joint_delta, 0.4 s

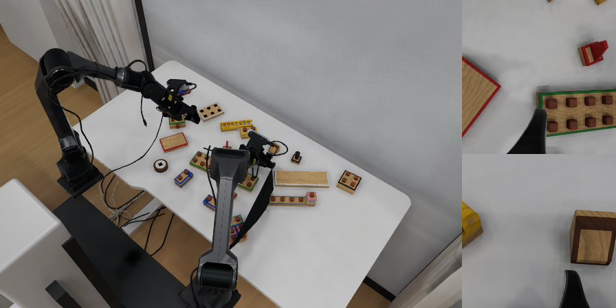R joints 32 144 -81 55 -33 -33, 511 -71 40, 83 2 -56, 4 -100 2, 41. L joints -23 92 -51 0 22 -39, 350 157 192, 45 -22 -86, 20 -92 34, 77. Camera -242 -561 1182, 46 40 -79, 66 -75 0

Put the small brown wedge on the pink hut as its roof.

R507541447525454506499 L500500500500500500499
